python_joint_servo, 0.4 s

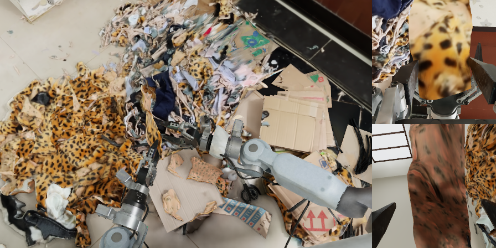R joints -45 59 -26 80 119 -20 -20, 474 86 281, 47 88 -4, -8 -1 -100, 100. L joints 85 -54 -6 -100 -113 1 22, 424 106 280, 86 -50 -7, 9 1 100, 58. Camera 119 82 1181, 37 -8 -93, -20 -98 0
right.servo_j([-0.780, 1.029, -0.455, 1.399, 2.074, -0.352, -0.356])
right.gripper.move(0.100)
left.servo_j([1.492, -0.949, -0.104, -1.753, -1.973, 0.014, 0.383])
left.gripper.move(0.058)

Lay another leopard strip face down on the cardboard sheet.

right.servo_j([-0.774, 1.056, -0.457, 1.386, 2.080, -0.341, -0.338])
right.gripper.move(0.101)
left.servo_j([1.480, -0.970, -0.089, -1.756, -1.965, 0.006, 0.372])
left.gripper.move(0.044)
